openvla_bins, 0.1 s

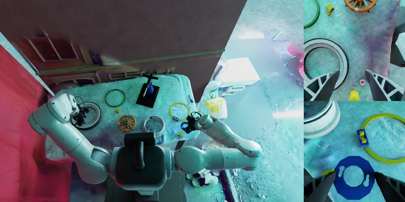R 253 186 1338, -39 17 91, 63 -67 39, 66. L -444 127 1205, 13 46 88, 30 83 -48, 44. Camera 1320, 0 -50 -86

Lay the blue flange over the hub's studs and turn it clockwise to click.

119 127 127 127 125 121 166 128 128 128 128 128 128 139
